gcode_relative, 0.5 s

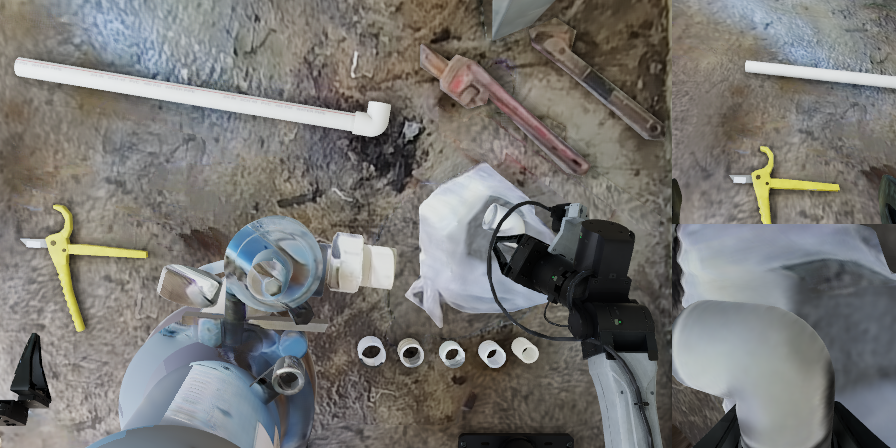R 373 -170 111, 26 38 -89, -35 -82 -46, 42. L 273 511 306, 84 0 -55, 1 -100 2, 98. Camera 497 129 1060, -10 -4 -99, 2 -100 4

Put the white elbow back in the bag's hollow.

T1 G91 G1 X-0.1 Y-0.4 Z-25.6 A0.0 B0.2 C0.2 S35.2
